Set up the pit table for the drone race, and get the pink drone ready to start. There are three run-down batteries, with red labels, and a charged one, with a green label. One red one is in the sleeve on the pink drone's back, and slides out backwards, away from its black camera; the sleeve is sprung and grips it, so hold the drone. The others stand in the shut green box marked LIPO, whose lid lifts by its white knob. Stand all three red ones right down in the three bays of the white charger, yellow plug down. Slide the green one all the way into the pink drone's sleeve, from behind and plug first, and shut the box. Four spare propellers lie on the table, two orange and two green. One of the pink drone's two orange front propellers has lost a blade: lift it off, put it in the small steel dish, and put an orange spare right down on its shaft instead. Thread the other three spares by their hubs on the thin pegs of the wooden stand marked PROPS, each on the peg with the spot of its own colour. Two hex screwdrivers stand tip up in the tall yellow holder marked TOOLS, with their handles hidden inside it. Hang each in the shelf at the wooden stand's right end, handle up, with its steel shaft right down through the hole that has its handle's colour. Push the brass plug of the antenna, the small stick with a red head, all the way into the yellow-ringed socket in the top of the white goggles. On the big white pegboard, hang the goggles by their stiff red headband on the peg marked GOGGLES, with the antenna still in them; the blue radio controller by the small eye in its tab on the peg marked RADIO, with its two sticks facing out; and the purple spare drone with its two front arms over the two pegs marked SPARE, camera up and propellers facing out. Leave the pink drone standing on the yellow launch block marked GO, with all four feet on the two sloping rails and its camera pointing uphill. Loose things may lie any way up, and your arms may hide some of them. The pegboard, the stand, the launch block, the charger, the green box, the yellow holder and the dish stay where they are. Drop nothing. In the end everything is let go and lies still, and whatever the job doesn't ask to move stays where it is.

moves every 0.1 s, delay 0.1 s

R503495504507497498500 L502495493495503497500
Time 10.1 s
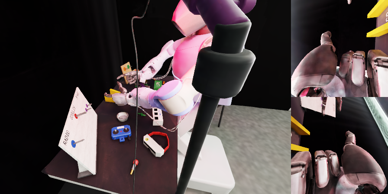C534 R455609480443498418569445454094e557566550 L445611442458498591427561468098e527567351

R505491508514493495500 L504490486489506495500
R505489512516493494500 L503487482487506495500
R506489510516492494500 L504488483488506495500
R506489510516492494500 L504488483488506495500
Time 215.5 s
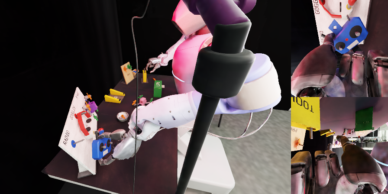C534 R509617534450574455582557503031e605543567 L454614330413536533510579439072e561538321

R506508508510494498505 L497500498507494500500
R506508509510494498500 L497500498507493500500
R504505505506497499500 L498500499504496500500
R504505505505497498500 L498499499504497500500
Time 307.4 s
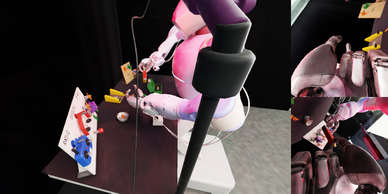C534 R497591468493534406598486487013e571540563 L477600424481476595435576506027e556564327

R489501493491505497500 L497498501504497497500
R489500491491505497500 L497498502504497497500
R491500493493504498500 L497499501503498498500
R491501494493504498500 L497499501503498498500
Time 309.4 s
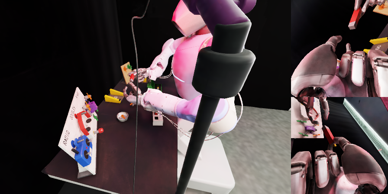C534 R477590453458482411579445474013e558568549 L471597426462461584448584516027e556571331

R494501496494505495500 L498499501502498498500
R495501496495504496500 L498499500
R495501497496504496500 L498499500502499499500
R495500497496503496500 L498499500502499498500
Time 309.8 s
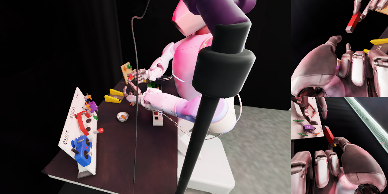C534 R474591451451478416573437474013e559576546 L470596427460459582449584517027e556572331

R495500497496503497500e505516492 L499500500502499498500
R496501497496503497500e507517492 L499500500
R497502497497503496500 L499500500501499499500
R497501498498502498500 L499500500
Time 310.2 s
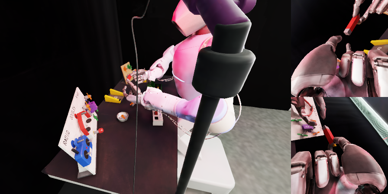C534 R473591450446476419569433474013e560580543 L470596427458459581451585518027e556572332

R497500499498502498500 L499500500501499499500
R497500499497502497500 L499499500
R497501498497502497500e505512493 L499499501501498499500
R497501497497502498500e505513492
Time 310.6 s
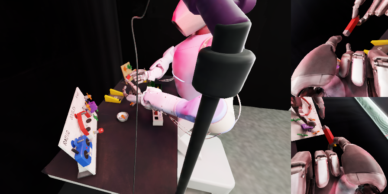C534 R471590449443474422566429476013e560582541 L470596427457458580451585518027e556573332

R497501498497503498500 L499500501502499499500
R497501498498503497500 L498499500
R497501498498502497500
R497501498497502498500 L499499500501499499500
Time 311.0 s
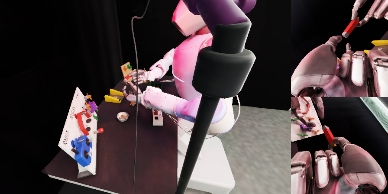C534 R470590448440473424564427476013e561586538 L469596427456457579451585519027e555573332

R497501498497502498500e504510492 L499500501
R498501499e504508495
hold
hold
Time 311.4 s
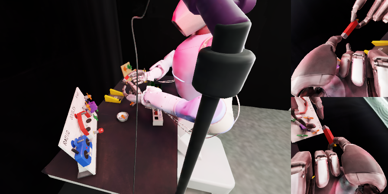C534 R469591447439472426562425477013e561588537 L469595427455457578452586519027e555575334

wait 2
L496495507501498505500
L492490515500497511500
L495492513500498508500
L498496506
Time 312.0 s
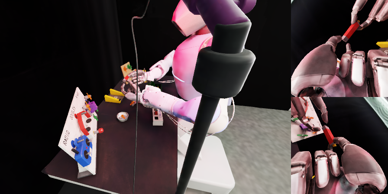C534 R469591448439472426562425477012e562588537 L467593431457453577443580518027e554577336

L498498503
L498498503
L499499503
L499499503
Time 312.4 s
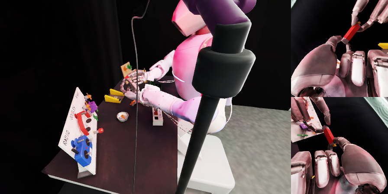C534 R469591448439472426562425477012e562588537 L466592433457452577443580518028e553579337

L498498504
L498498503e503507504
L499499503e503507504
L499500503
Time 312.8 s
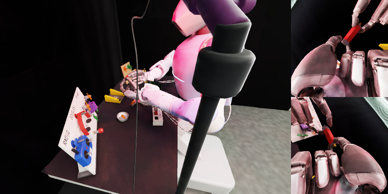C534 R469591448439472426562425477012e562588537 L466591434457452577443580518028e553580338

L499500502500500500490
L500500501500500500490
L500500500500500500495
hold
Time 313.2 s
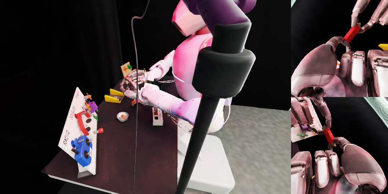C534 R469591448439472426562425477012e562588537 L465591434457452577443580518019e553581339

hold
hold
L500500500500500500490
L500500500500500500490
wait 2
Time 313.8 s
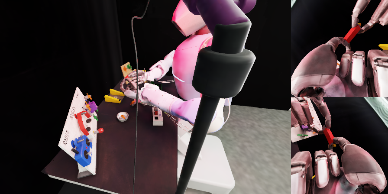C534 R469591448439472426562425477011e562588537 L465591434457452577443580518014e553581339

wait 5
R500499500500500500511
R500499500500500500511
R500500500500500500518
R501500500500500500514
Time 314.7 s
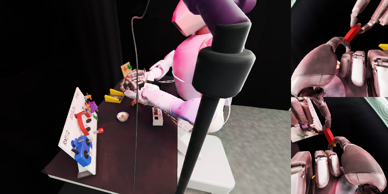C534 R469591448438472426562425477026e562588537 L465591434457452577443580518014e553581339

R501500500500500500507
hold
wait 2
R504502505
R507503509
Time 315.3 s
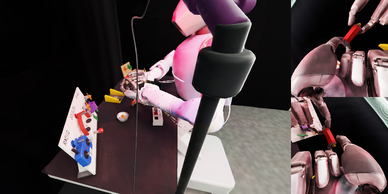C534 R470591448438472426562425476029e562588538 L465591434457452577443580518014e553581339

R508503510
R508503509
R509503508503499501500 L504502497495502504500
R511503508505498503500 L508504493489503507500
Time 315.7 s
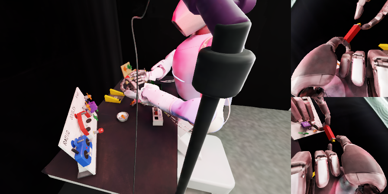C534 R474593453439474425563426475029e567587541 L467592433460455580440579514014e553579337

R508503506503498503500e510500506 L506503494491503506500
R508502506504498503500e511500506 L507504494491503506500
R511503507506497503500 L509505493489503507500
R509502505505498503500 L506503493491503505500
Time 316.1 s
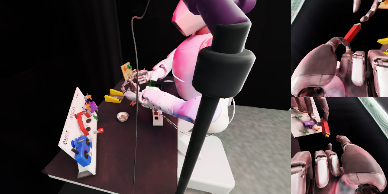C534 R478594456443476421567432472029e570585545 L470594430468464587433574506014e554574334

R509502504507497504500 L506503493491503506500
R511502505510496506500 L509504493489503508500
R510502505508496505500 L507503494490503506500
R511502505508496505500 L507503493490503506500
